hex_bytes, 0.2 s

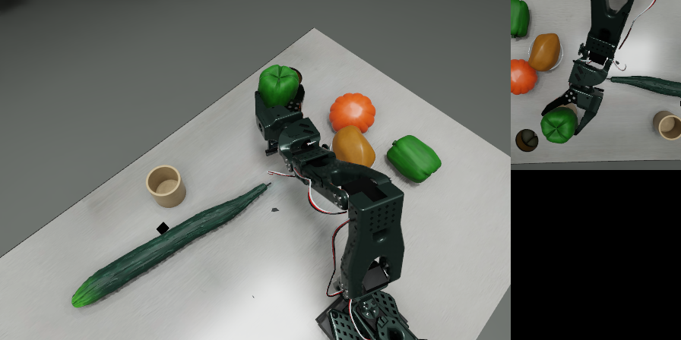R 29 439 370, -36 19 91, -93 -1 -36, 66. Camera 553, 2 89 45, 100 -2 0

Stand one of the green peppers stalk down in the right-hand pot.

8027FE8048077FC80475B
